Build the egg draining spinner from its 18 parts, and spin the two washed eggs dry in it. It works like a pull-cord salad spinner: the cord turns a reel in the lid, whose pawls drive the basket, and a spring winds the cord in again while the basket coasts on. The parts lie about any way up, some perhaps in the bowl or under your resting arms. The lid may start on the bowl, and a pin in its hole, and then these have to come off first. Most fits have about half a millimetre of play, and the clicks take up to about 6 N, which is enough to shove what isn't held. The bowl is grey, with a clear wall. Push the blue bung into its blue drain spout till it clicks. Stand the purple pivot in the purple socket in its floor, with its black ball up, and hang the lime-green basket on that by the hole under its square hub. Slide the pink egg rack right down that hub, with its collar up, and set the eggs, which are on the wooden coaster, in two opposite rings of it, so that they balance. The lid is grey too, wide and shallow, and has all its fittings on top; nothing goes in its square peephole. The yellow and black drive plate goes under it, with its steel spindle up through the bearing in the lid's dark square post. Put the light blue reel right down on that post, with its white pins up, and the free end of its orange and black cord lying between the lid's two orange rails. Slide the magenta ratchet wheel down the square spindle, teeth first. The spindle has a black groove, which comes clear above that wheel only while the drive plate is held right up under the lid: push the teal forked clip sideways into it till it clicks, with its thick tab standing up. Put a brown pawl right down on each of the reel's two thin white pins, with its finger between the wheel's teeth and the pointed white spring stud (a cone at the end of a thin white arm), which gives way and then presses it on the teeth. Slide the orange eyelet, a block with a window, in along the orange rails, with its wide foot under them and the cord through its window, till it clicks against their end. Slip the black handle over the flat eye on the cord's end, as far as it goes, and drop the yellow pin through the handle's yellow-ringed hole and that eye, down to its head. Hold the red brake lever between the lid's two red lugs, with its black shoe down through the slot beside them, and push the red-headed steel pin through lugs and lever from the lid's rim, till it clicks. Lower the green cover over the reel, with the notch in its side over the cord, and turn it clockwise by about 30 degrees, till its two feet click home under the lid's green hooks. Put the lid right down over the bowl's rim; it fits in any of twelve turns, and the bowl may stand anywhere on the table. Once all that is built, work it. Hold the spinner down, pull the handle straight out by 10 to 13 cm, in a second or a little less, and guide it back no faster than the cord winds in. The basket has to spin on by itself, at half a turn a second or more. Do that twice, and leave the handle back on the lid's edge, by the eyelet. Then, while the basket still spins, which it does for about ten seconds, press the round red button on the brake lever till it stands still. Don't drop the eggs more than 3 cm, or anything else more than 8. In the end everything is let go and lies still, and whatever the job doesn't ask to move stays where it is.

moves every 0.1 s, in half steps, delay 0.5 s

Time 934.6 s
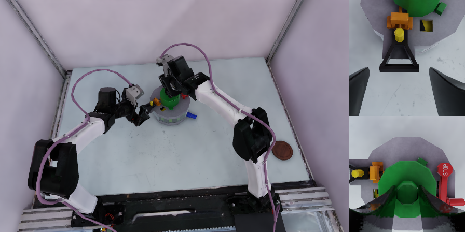C560 R488689391455569557579501561028 L461701375566550556564500423083

R538580427460500475490
R536580427460500475490 L500496502
R538580427460500475490
R538580427460500475490
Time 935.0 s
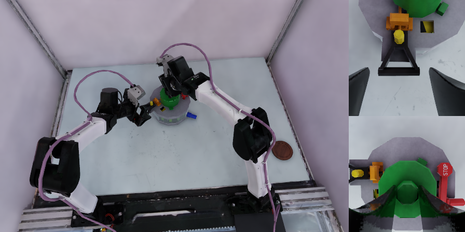C560 R488689391455569557579501561028 L462703376566550556564500423083

R538580427460500475490
R536580427460500475490
R536580427460500475490 L500498500500500500461
R538580427460500475490 L500498500500500500461
R538580427460500475490 L500498500500500500470
R536580427460500475490 L500498500500500500489
R536580427462500475490 L500498500500500500489
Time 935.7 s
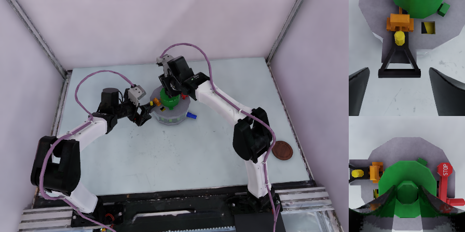C560 R488689391455569557579501561028 L462703376566550556564501424083

R538578429462500475490 L500498500500500500489
R538578429462500475490
R538580429460500475490
R538580429460500475490
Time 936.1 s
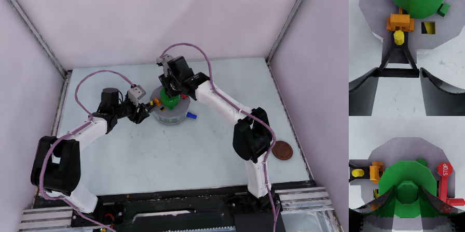C560 R488689391455569557579501561028 L462703376566550556564501424055

R536578427460500475490
R536578429462500475490 L485498491
R536578429462500475490 L471498482
R536578429462500475490 L451496464
R538580429460500475490 L434494447
R538580429460500475490 L419494437
R538580427460500475490 L413494431
R538578429462500475490 L419504429496502504490
R538578429462500475490 L421504429494502504490
R538578429462500475490 L424506426494504504490
R538580429460500475490 L430510428494504502490
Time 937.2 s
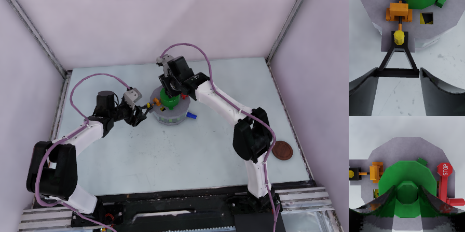C560 R488689391455569557579501561028 L458702372566549557565501424055

R538580429460500475490 L452512444494504502490
R538578429462500475490 L475512460492504501490
R538578429462500475490 L492510473492504501490
R538578429462500475490 L494508479494504500490
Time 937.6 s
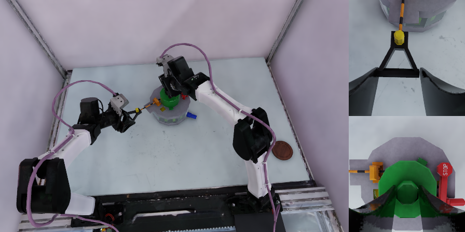C560 R488689391455569557579501561028 L446701365565548558566502425055

R538580429460500475490 L493502483
R538580429460500475490 L493500485
R538580429460500475490 L506500495
R538578429462500475490 L522498506
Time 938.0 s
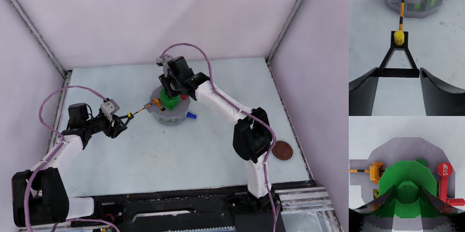C560 R488689391455569557579501561028 L440701359565549558565502424055

R536578429462500475490 L537496519
R536578429462500475490 L543494534
R538580429460500475490 L540494547
R538580429460500475490 L538494553
